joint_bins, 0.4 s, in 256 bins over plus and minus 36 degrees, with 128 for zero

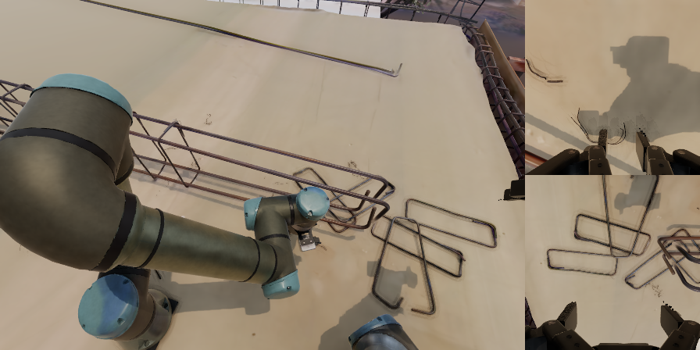R joints 46 -126 108 -94 -70 -41, 378 -405 418, 48 2 -88, -3 100 1, 87. L joints 25 -76 123 -137 -77 -95, 377 14 27, 20 12 -97, -51 86 0, 33. Camera 1 -1 800, 59 19 -79, 30 -95 0

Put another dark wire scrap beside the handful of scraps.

128 128 128 128 128 128 254 131 133 131 117 124 144 92
